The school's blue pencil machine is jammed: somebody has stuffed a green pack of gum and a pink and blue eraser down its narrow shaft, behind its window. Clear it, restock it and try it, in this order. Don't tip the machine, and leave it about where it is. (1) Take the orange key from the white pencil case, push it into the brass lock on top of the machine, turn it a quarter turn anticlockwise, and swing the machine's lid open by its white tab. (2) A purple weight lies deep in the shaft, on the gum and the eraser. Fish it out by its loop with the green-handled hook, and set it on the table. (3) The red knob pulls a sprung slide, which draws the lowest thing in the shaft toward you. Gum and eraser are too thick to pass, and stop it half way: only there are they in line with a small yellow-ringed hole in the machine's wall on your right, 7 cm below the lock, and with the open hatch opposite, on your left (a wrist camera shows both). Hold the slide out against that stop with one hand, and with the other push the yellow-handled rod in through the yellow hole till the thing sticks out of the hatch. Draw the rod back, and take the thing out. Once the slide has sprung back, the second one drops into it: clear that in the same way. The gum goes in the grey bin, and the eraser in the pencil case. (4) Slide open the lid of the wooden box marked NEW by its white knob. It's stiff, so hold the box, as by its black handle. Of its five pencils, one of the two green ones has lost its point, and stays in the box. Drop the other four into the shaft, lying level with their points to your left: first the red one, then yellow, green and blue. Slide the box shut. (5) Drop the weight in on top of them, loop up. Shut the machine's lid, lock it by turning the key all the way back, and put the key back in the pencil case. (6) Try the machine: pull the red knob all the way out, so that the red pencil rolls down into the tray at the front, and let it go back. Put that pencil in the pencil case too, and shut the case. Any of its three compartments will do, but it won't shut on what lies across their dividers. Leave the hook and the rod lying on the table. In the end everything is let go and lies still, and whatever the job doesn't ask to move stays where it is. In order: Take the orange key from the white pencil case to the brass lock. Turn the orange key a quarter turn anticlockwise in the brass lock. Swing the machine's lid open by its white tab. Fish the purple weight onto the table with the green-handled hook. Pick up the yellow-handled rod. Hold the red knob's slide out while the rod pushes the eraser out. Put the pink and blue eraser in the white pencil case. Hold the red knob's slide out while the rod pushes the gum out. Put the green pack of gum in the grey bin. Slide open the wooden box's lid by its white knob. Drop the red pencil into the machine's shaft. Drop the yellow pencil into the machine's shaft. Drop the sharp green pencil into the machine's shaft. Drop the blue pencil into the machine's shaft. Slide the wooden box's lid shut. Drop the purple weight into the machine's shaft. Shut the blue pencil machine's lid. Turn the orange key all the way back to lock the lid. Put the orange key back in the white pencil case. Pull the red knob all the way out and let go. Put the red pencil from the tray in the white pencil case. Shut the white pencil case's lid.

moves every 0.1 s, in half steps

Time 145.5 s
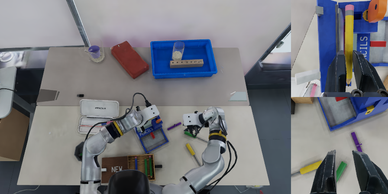C565 R544730322444583493486499599020e559686282 L501732332530591527544512411009e457681293

L495508510
L498502506
L499494508
L499492508
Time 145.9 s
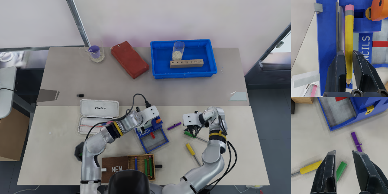C565 R544730322444583493486499599020e559686282 L501733332530591528544513411009e457682294

L499492508
L497492508
L497494508
L498494506
L498494506
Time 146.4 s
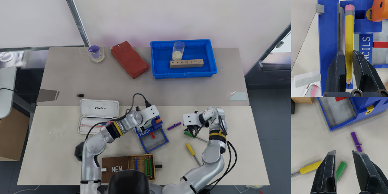C565 R544730322444583493486499599020e559686282 L501733333530591528545513411009e457682294

L498496504
hold
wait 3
L500500500500500500514
L500500500500500500512
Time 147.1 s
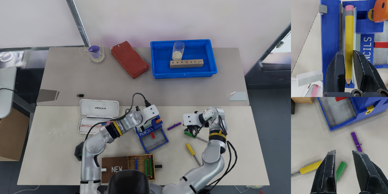C565 R544730322444583493486499599020e559686282 L501732333530591529545514412015e457682294

L500500500500500500509
hold
hold
hold
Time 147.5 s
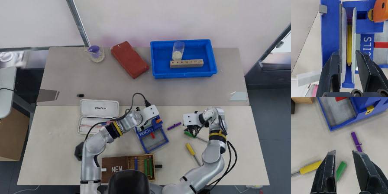C565 R544730322444583493486499599020e559686282 L501732333530591529545514412020e457681294

hold
hold
R474514476500470494500 L491474491
R448528450503442486500 L481446481
R429538430506420478500 L455444460507498490500
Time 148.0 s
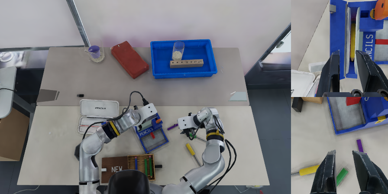C565 R538732318450585483467499594020e558685282 L498726333530590533547516413020e452680292

R428542424506416476500e490468503 L430460447511498481500
R428544422506414476500e481472513 L413486427518502475500
R432546419504414476500 L422502412522512476500
R434548419504416476500 L437522399520522479500
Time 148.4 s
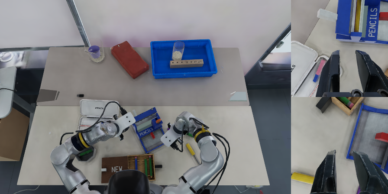C565 R525739305473591467425502567020e555680284 L478725323539582542552519417020e427683282

R432544425506416476500 L439530399519526483500
R433540429508416477500 L443540401515532487500
R435538431508416479500 L443542403511536489500e439500355
R433538433510416479500 L449540404503544488500
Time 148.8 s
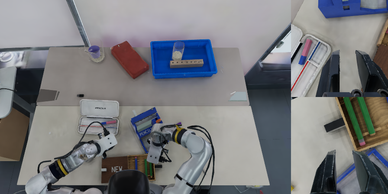C565 R512746292504593463403513522020e544679292 L464734305550577540543518411020e411686259

R431536437509418481500 L447538406499548486500
R455522460509448489500 L443538405494550479500
R481508487506478496500 L437548401486548475500
R498498504506496500500 L431550399480544470500
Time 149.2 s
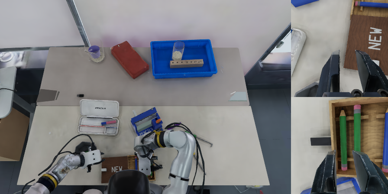C565 R505750285520593469402519495020e533681297 L453742290567572520519510402020e411681246

R500498504 L422554396478540468500
Re506504500 L445536428484526477500
Re506506500 L471518464493510489500
L493504485
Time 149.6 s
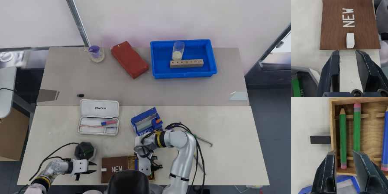C565 R505750285520593471402519494020e533681297 L445747280576564506505503400020e410685247

L499504490494498498500
L499504490494498498500
L499506490494498500500
L500504494
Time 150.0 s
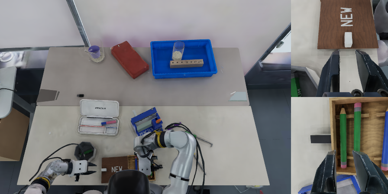C565 R505750286520594471402519494020e533681297 L445747279576564505505501400020e410685247

hold
hold
hold
hold
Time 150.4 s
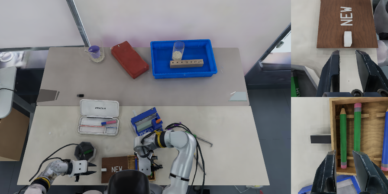C565 R505750285520594471402519494020e533682297 L445747279576564505506501400020e410685247

R501514492500500500495
R503526488500500502495
R503522490
R505522492
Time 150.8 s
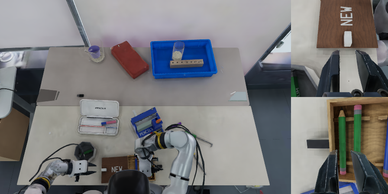C565 R505753284519594471402518494015e533683297 L445747279576564505506500400020e410685247

R505522492
R507524490
R504516494
R504514494
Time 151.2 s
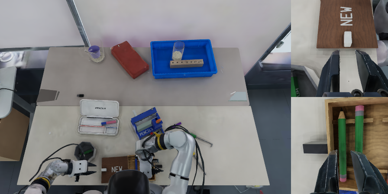C565 R506756283519594471402518494015e533685297 L445747279576564505506500400020e410685247

R504514494
R506514494
R504514494
R505516492
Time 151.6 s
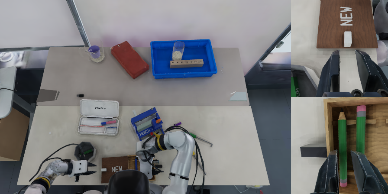C565 R506758282519594471402518494015e533686298 L445747279576564505506500400020e410685247

R505514492
R504508496
R504504496
R504502496
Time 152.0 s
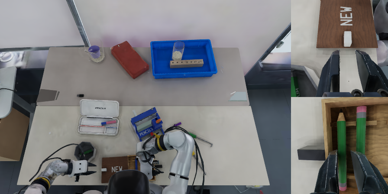C565 R506759282519594471402518494015e533687298 L445747279576564505506500400020e410685247

R504502496
R504502496
hold
hold
hold
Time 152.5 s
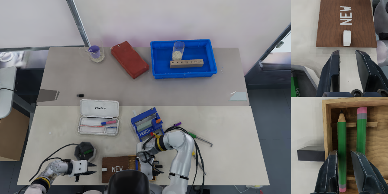C565 R507760282519594471402518494015e533687298 L445747279576564505506500400020e410685247

hold
hold
R500500500498500498485
R500500502498500498485
R498500502500500500492
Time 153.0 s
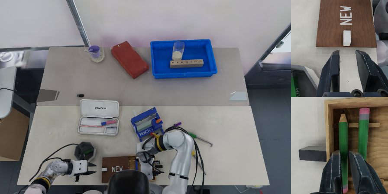C565 R507760282521593471402519492009e532687298 L445747279576564505506500400020e410685247

R498500502500502502492
R498500500500502502492
hold
hold
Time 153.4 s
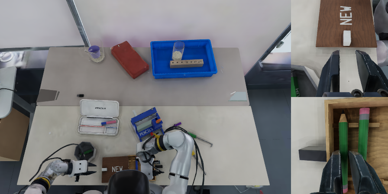C565 R507760282520593471402519492009e533687298 L445747279576564505506500400020e410685247

R494478502
R490458501
R486428499
R486414497498500500492
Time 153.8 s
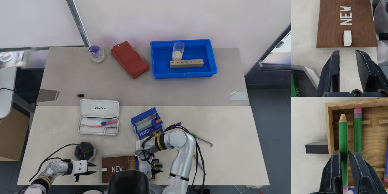C565 R505752283520594472402519495009e535682296 L445747279576564505506500400020e410685247

R502406524502520506492
R520406552503540512492
R536408577505556518492
R539412589507560519492
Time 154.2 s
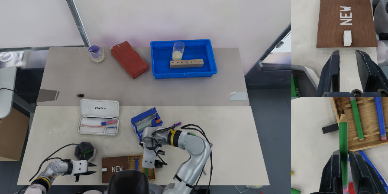C565 R510736293506596472403512522009e545674290 L445747279576564505506500400020e410685247

R535414599508564521492
R528416608510568521492
R497430618512572523492
R470442626512576525492
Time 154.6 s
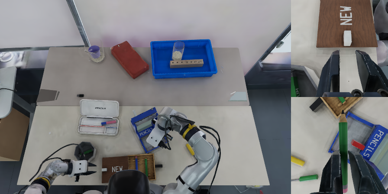C565 R514725312485597480420500560009e548673287 L445747279576564505506500400020e410685247

R438460628512574525492
R420474626514574523492
R435504595511556519492
R457528565509540515492
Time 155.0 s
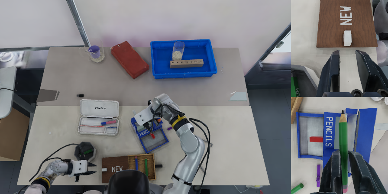C565 R502725330470595494449489585009e539676293 L445747279576564505506500400020e410685247

R485536533505520508492
R489532517506506504492
R495520508
R498512506
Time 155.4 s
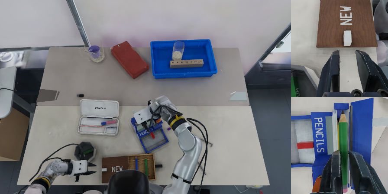C565 R501731333467594497455487588009e538679295 L445747279576564505506500400020e410685247

R498506504
R498508502
R498504502
hold
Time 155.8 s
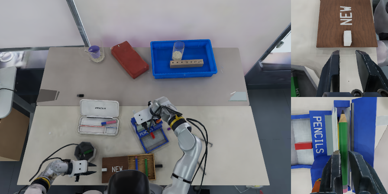C565 R501733333467594497455487588009e538680295 L445747279576564505506500400020e410685247

R498496502
R498494504
R498494504
R498494502
R500494502
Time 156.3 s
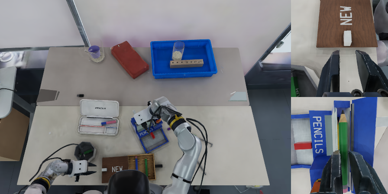C565 R501733333467594497454486588009e538680295 L445747279576564505506500400020e410685247

R500496502
R500496502
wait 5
R500498500500500500514
R500500500500500500512
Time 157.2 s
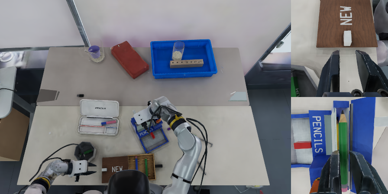C565 R501732333467594498454486588015e538680295 L445747279576564505506500400020e410685247

R500500500500500500508
hold
hold
hold
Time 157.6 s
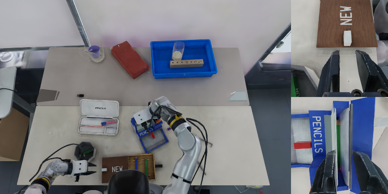C565 R501732333467594498454486588020e538679295 L445747279576564505506500400020e410685247

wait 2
R510472501
R520446500
R538440469498484500500
R549454436496466500500
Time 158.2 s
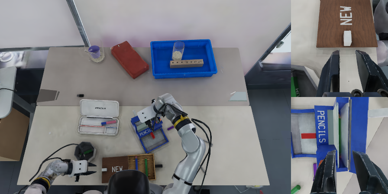C565 R506724332467595498451485586020e542676292 L445747279576564505506500400020e410685247

R550482397494444498500
R537506376494428494500
R502538374495424492500
R471560381495424492500
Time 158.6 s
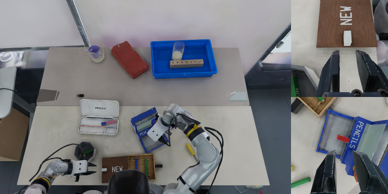C565 R512724313473595485423488562020e551674285 L445747279576564505506500400020e410685247

R442576393495426492500
R435584403494432494500
R431586407494434494500
R435584411494438494500
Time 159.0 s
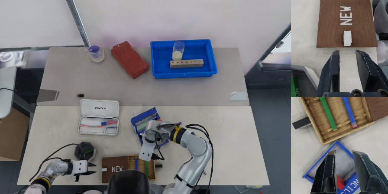C565 R499738297486596474403492524020e544677291 L445747279576564505506500400020e410685247

R433584411494438494500
R434582413494438496500
R458552443496460498500
R482522475498484500500
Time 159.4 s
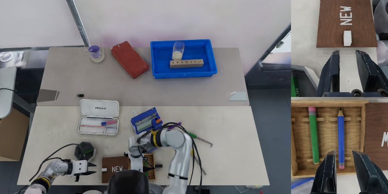C565 R490749284497595469400495493020e530683298 L445747279576564505506500400020e410685247

R500504498
R500504494
R501504492
R501504492
R501502492
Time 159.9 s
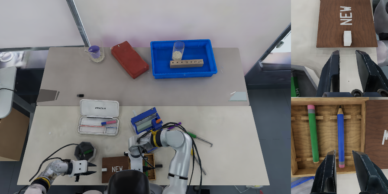C565 R490749285497595470400495494020e530683298 L445747279576564505506500400020e410685247

R500502494
R500502496
hold
hold
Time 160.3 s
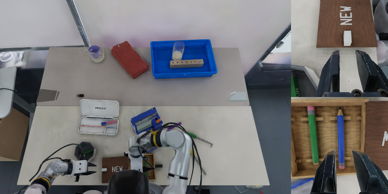C565 R490750284497595469400495493020e530683298 L445747279576564505506500400020e410685247

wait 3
R502514496500500500495
R503526492500498500495
R502524494
R502524494
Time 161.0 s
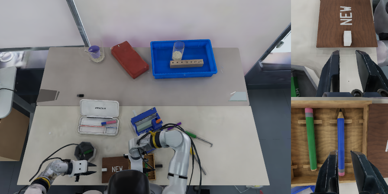C565 R489753283497595469400494492015e529685298 L445747279576564505506500400020e410685247

R502522496
R504524494
R504514498
R504514498
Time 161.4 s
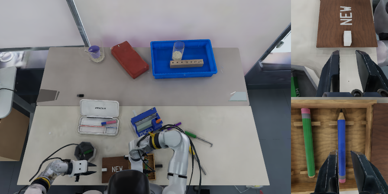C565 R489756282497595469400494492015e529687298 L445747279576564505506500400020e410685247

R502514496
R502514496
R502514498
R502516496
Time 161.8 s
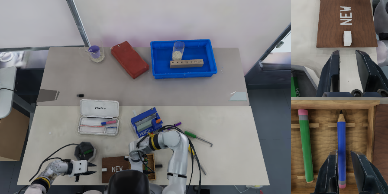C565 R489758281497595469400494492015e528689299 L445747279576564505506500400020e410685247

R504514498
R504508502
R504504502
R504502502
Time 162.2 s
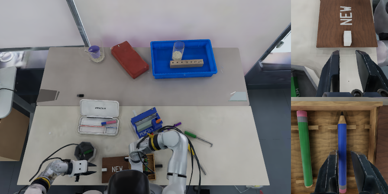C565 R489759281497595469400494492015e528690299 L445747279576564505506500400020e410685247

R502502502
R502502502
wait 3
R502500500500500500485
R500500500500500500485
R500500500500500500492
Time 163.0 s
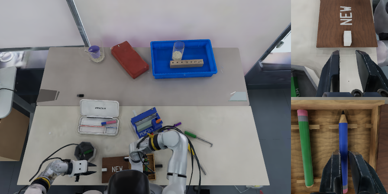C565 R490760281497595469400495492009e528690299 L445747279576564505506500400020e410685247

R500500500502500500492
R500500500500500500492
hold
hold
R502480500
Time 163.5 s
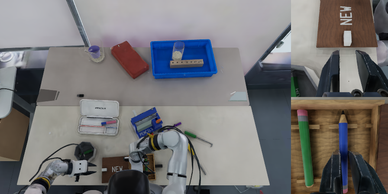C565 R490759281497595469400495493009e528689299 L445747279576564505506500400020e410685247

R502460500
R502432498
R500418494498502502492
R521412516498518504492
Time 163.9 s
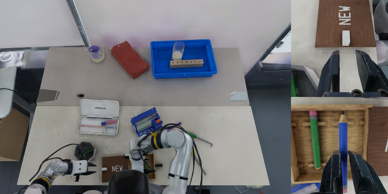C565 R491749283497596472400495494009e532682297 L445747279576564505506500400020e410685247

R541414535496532504492
R562420557496548506492
R567426565498552506492
R570428576500558506492
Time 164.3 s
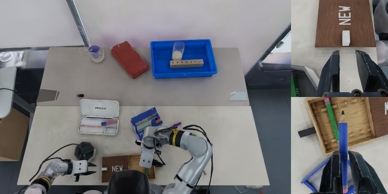C565 R503735294487596475403493523009e546675289 L445747279576564505506500400020e410685247

R572430576498558506492
R559432589497564508492
R547434600499568510492
R503446613501572510492
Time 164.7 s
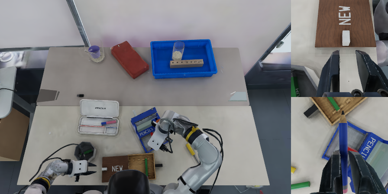C565 R513725310476595482419491558009e551674285 L445747279576564505506500400020e410685247

R469456622503574510492
R435472619503570510492
R425480617505566510492
R448510582503548510492
